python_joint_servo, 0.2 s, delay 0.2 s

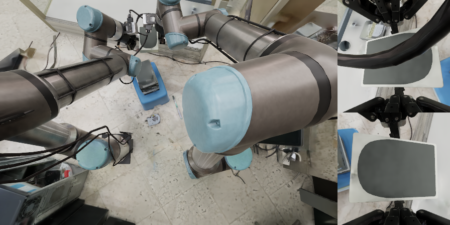R joints 105 -68 103 -141 -85 101, 591 35 189, 24 16 -96, 97 5 25, 0. L joints 69 -76 124 -168 -97 -113, 579 162 190, 42 -29 -86, -91 -6 -42, 1. Camera 78 -10 838, 16 0 -99, 0 -100 0
right.servo_j([1.824, -1.182, 1.793, -2.459, -1.476, 1.763])
right.gripper.move(0.000)
left.servo_j([1.199, -1.330, 2.171, -2.935, -1.694, -1.965])
left.gripper.move(0.001)

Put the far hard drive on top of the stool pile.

right.servo_j([1.875, -1.414, 1.939, -2.355, -1.422, 1.597])
left.servo_j([0.996, -1.774, 2.442, -2.773, -1.483, -2.326])
left.gripper.move(0.000)
